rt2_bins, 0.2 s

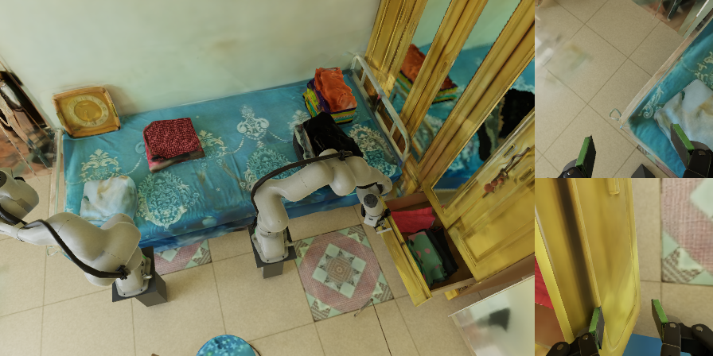R -8 -1006 311, 2 -42 -91, -4 91 -42, 59. L 210 691 892, 32 38 -87, 77 -64 0, 88. Camera -715 -168 2207, 51 -12 -85, -23 -97 0

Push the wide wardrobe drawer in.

0 128 117 128 126 128 127 84 128 128 128 128 128 128 0
